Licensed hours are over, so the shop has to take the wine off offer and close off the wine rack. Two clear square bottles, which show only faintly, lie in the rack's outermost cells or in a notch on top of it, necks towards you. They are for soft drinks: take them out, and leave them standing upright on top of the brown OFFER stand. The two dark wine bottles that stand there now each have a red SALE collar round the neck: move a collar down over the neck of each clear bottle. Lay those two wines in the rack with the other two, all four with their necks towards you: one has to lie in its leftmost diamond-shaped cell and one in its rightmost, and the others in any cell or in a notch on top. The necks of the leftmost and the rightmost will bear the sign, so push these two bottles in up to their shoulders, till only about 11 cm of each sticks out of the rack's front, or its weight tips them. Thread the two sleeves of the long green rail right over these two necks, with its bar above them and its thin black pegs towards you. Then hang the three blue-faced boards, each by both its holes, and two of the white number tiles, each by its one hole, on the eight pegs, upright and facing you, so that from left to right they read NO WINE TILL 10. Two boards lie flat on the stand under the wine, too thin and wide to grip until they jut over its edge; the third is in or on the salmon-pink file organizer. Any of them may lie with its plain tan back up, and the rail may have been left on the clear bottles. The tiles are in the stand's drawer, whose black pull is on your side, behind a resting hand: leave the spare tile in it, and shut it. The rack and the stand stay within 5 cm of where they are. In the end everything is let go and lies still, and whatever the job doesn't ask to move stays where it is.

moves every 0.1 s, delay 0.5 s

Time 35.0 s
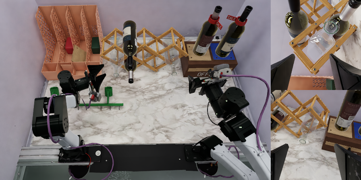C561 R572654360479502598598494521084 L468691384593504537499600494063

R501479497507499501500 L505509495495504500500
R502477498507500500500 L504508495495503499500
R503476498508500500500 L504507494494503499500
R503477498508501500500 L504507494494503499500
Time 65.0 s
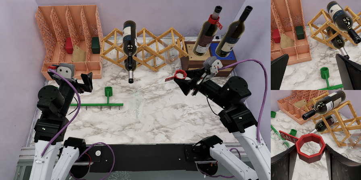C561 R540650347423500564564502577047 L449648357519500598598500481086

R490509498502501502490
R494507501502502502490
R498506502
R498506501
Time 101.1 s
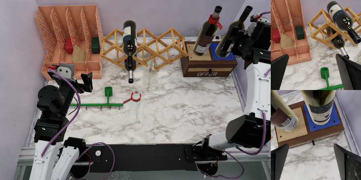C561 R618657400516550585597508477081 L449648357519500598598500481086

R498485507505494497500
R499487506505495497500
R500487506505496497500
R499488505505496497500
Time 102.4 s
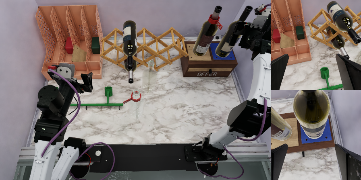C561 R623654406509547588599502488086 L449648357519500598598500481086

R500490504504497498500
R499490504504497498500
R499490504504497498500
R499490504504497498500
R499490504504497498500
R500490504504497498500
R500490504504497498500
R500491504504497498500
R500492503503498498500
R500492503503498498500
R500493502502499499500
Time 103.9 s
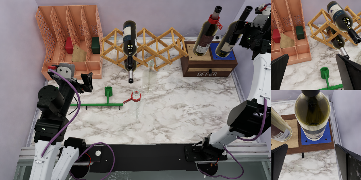C561 R623653407508545589599501490086 L449648357519500598598500481086

R500495502
R500495502
R498492511504498498500
R497489519506496497500
R500496530506498498500
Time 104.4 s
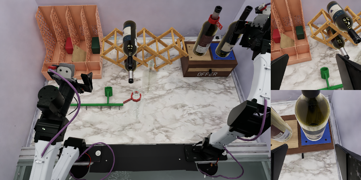C561 R623652407508545589600501490086 L449648357519500598598500481086

R503504537504500500500
R502511539
R500513538
R499512535
R499507533503501500500
R499504530504502500500
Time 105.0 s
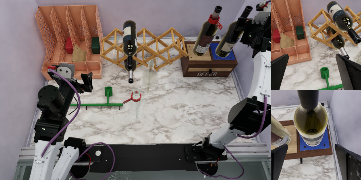C561 R625651413509541591600500491086 L449648357519500598598500481086

R499503527503502501500
R498501520503502501500
R497499514502502501500
R496497507
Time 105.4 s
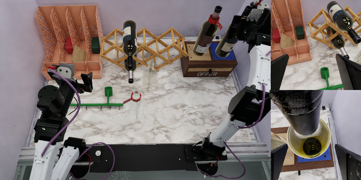C561 R626658424507542590600500492086 L449648357519500598598500481086

R495495505
R497499500500501501500
R499504496498501502500
R499505497498501502460
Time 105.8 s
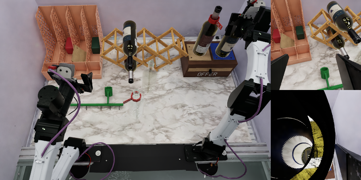C561 R627661430508541591600499492086 L449648357519500598598500481086

R498505497498501502460
R498505497498502501460
R498505497498502501460
R498505497498502501460
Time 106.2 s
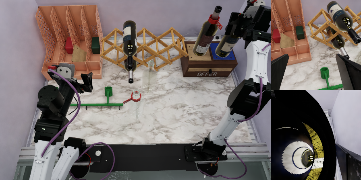C561 R627660431508541591600499492086 L449648357519500598598500481086

R498505497498502501460
R499505497498502501490
R499505497498502501490
R501505496498502501490
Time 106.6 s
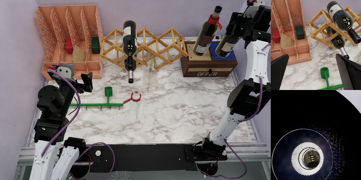C561 R626660431507541591600499493075 L449648357519500598598500481086

R501505496498502501490
R501505496498502501490
R500505497498502501490
R500505497498502501490
R501505496498502501490
R501505496498502501490
R501505496498502501490
R500505497498502501490
R500505497498502501490
R501505497
R501505496
R500505496
R500505497
R500505497
R500505496
R500505496
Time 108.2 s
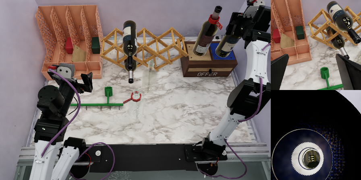C561 R626660431508540591600499492075 L449648357519500598598500481086

R500505496
R500505496
R500505496
R500505497
R500505497
R500505497
R500505497
R500477499505500499490
R500450501511499497490
R498437496512498495490
R496425492514497494490
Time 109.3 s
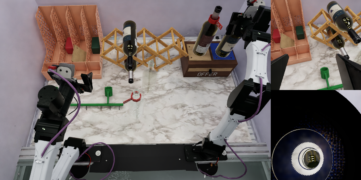C561 R626660431509540591600500491075 L449648357519500598598500481086

R491425474517489487490
R487429456520483480490
R481436434521476475490
R478429423524472471490
R470421429528469468490
R462423440530466467490
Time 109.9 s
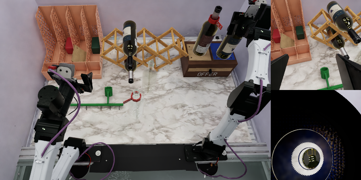C561 R626656427509545589599500490075 L449648357519500598598500481086

R449433450529464467490
R442441455528463468490
R435445459528464469490
R430446461528465470490
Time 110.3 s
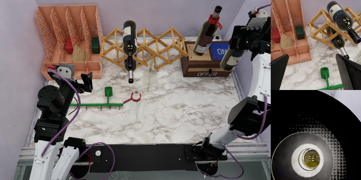C561 R623656402500545589599488506075 L449648357519500598598500481086

R423445464530465471490
R416444466531465472490
R416446468533466475490
R420448470533468477490
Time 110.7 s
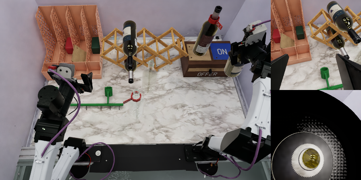C561 R609649383484535592590467528075 L449648357519500598598500481086

R430454475535472479490
R438457480537476480490
R448466486540478481490
R454467490544479483490
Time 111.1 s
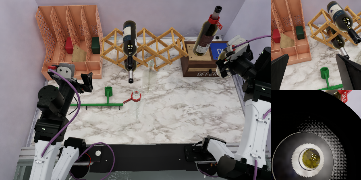C561 R585645370461527588570447548075 L449648357519500598598500481086

R463471496550480485490
R467473499554479486490
R474482504558477486490
R477487505561474486490
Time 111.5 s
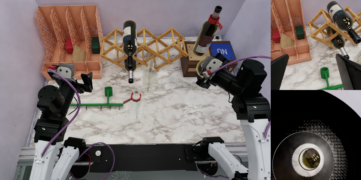C561 R563648359439526575544433559075 L449648357519500598598500481086

R479494507564471486490
R482498507566469486490
R483491506566469488490
R482487505566468488490
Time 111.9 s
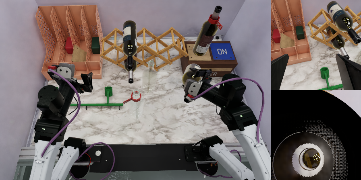C561 R554665357430525566521418553075 L449648357519500598598500481086

R483480503563470490490
R485479501560472491490
R487481498548477493490
R488480496537481496490
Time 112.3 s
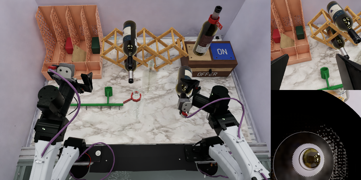C561 R553688360420522556503408540075 L449648357519500598598500481086

R489465496534485498490
R490452498534487499490
R491447501534489500490
R492449502532490500490
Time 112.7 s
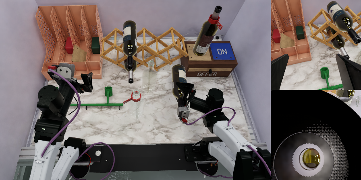C561 R551700362413517546493403524075 L449648357519500598598500481086

R492453502529491500490
R493456501527491499490
R493458501526492499490
R493459501526492499490
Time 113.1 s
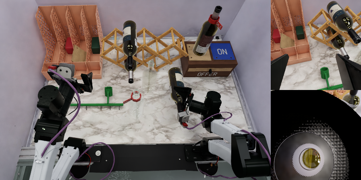C561 R550703361411516542491402518075 L449648357519500598598500481086

R493459501526492500490
R493459501526492500490
R493459501525492500490
R493459501525492499490
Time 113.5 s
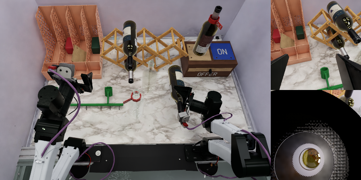C561 R550702361410514542491402516075 L449648357519500598598500481086

R493459501525492499490
R493459501525492499490
R493459501525492500490
R493459501524492500490
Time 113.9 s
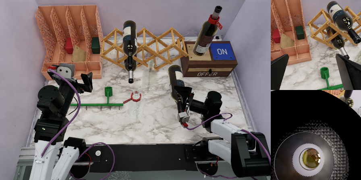C561 R550702361410514542491401515075 L449648357519500598598500481086

R493459501524492500490
R493459501524492500490
R493459501524492500490
R493459501524492500490
R494460501524492499490
R495462503523494500490
R497466504520496500490
R498471505516498500490
R499475505514498500490
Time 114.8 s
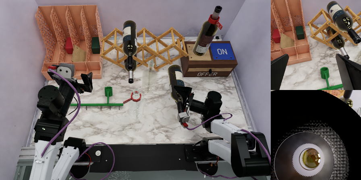C561 R550701360410513541491401513075 L449648357519500598598500481086

R499477505513499500490
R499477505512499500490
R499477506512499500490
R499477506512499500490
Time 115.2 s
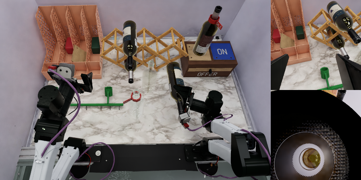C561 R549697360408510538491400504075 L449648357519500598598500481086

R499477506512499500490
R499477506512499500490
R499477506512499500490
R500479505511499500490
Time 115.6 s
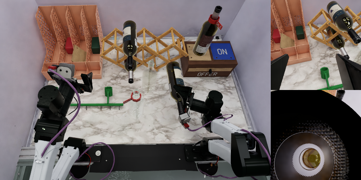C561 R548697360408510537491400503075 L449648357519500598598500481086

R500484503509500500490
R500491501506500500490
R501497500
R501498500
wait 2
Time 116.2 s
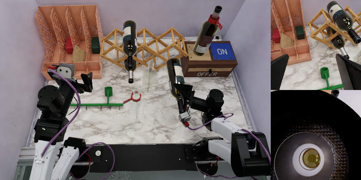C561 R548692361407507537491401495075 L449648357519500598598500481086

hold
hold
hold
hold
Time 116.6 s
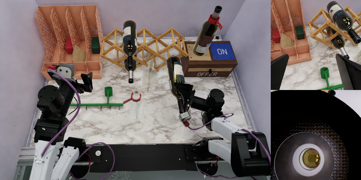C561 R548692361407506536491401493075 L449648357519500598598500481086

hold
R500502501
R500503501
R501503501
R500503500
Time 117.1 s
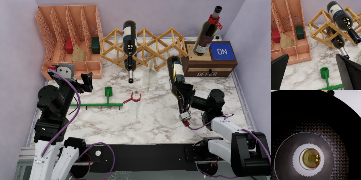C561 R548691361407505536491401492075 L449648357519500598598500481086

R500502500
R501502500
R499510503495502500490
R498517506491503501490
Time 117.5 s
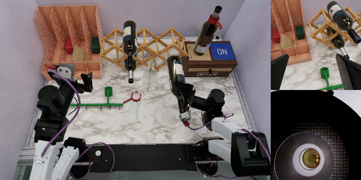C561 R548691361407505536491401491075 L449648357519500598598500481086

R497517512491503501490
R497513516493503501490
R496505517496502501490
R496496519
R496490519
R497490518
R497493512
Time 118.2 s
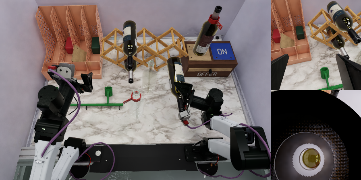C561 R549696364408508539491400499075 L449648357519500598598500481086

R496495507
R497496503
R497496502
R497496502
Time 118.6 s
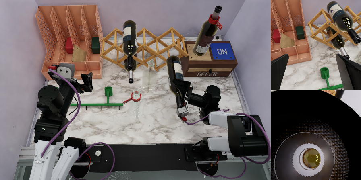C561 R548697369409508540490400499075 L449648357519500598598500481086

R497496502
R497497502
R497497502
R497497502
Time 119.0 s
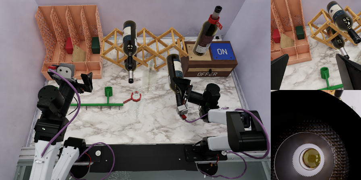C561 R548696371409508540491400498075 L449648357519500598598500481086

R497496502
R497496502
R497497502
R497498501
R497498500
R497498500
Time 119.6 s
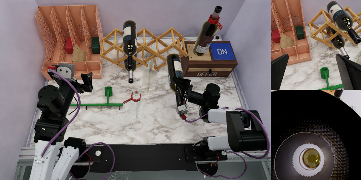C561 R548696371409508540491400498075 L449648357519500598598500481086

R497498501
R497498501
R497498500
R497498501
R497498501
R497498501
R497498501
R497498501
R498498501
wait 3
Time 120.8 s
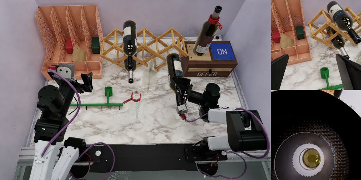C561 R548696371409508540491400498075 L449648357519500598598500481086

hold
R500501504499500500490
R500501507498500500490
R500500513
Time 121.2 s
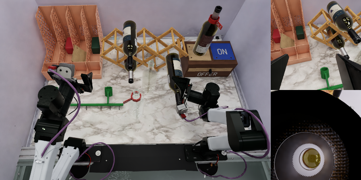C561 R547695371408507539491400499075 L449648357519500598598500481086

R500500515498501500490
R500501516497502500490
R500503515496502499490
R500503511497501499490
R500504507497501499490
R500506503497500499490
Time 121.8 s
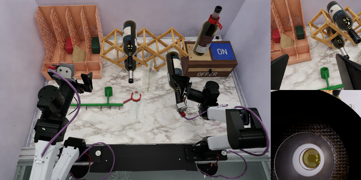C561 R547694375408507540492400498075 L449648357519500598598500481086

R500507501497500500490
R500506500
R500506499
R500503499
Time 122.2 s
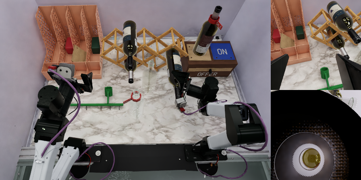C561 R547693379409507541492400499075 L449648357519500598598500481086

R500502499
R500502499
R500502499
R500502499
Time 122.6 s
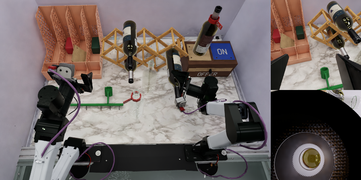C561 R547695379409508541492400501075 L449648357519500598598500481086

R500502499
R500502499
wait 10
R500501504
R500501508
R499500520
R500497531
R500496539
R500496540
R499496539
R500495539
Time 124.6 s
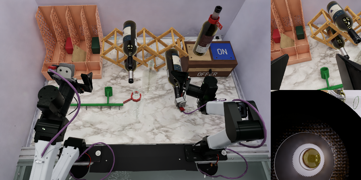C561 R547696382409509540491400502075 L449648357519500598598500481086

R500496535
R501496531
R501497526500500500490
R502497524
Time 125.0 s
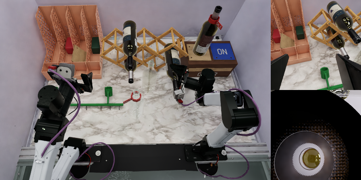C561 R546695394409508540492400501075 L449648357519500598598500481086

R502496522
R502496520
R503498515
R503499511
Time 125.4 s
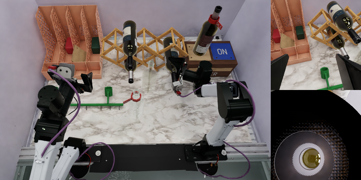C561 R545695403409508540492400501075 L449648357519500598598500481086

R503499506
R503498504
R502497503
R502497503
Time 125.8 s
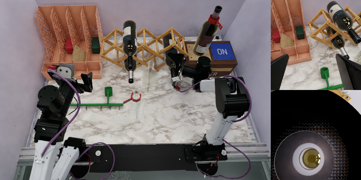C561 R545695408409508540492400501075 L449648357519500598598500481086

R503497503
R502497503
R503497503
R503497503
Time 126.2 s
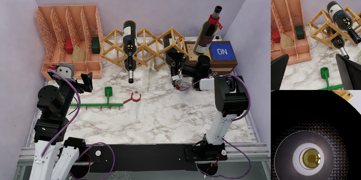C561 R545696409409508540492400501075 L449648357519500598598500481086

R502497503
R502497503
R502497503
R502497503
R502497503
R502498502
R502498501
R502499501
R502498501
R501498501
R501498501
R501498501
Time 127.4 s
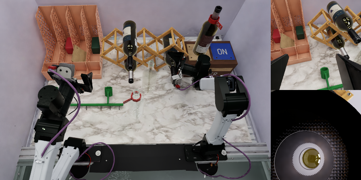C561 R545695410409508540492400501075 L449648357519500598598500481086

R501498500
R501498500
R501498500
R501498500
hold
R501508499497501500490
R500519498493501500490
R501527497489502500490
R501535495485502500490
R500534495485502500514
R500533495485502500512
R500533495485502500512
R500533494484502500500
R500534494484502500500
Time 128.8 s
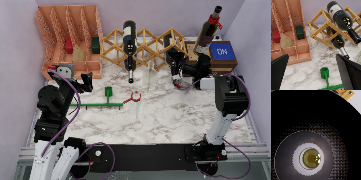C561 R546696410409509540491400502075 L449648357519500598598500481086

R500535494483502500500
R500535494483502500500
R501534486484503500500
R502534479484504499500
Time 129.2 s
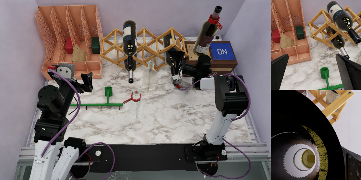C561 R546695410409508540491400500086 L449648357519500598598500481086

R502535467484503499493
R502535457484503499493
R500530452485502499489
R499530451485501500493
R499531457484501500493
R500533463484501500500
R499534471483501500500
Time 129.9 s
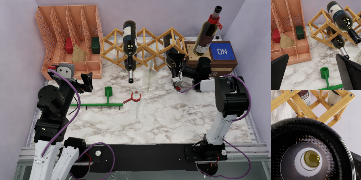C561 R547697405409509541491400501080 L449648357519500598598500481086

R499533477483501500500
R499533481483501500500
R498533483483501500500
R499534488482501500500
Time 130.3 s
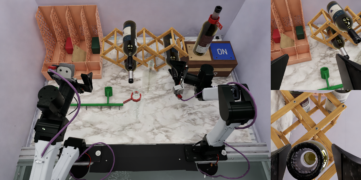C561 R547696395409508541491400500072 L449648357519500598598500481086

R500534493481501501500
R500534493481501501460
R499534493481501501460
R499534492481501501460
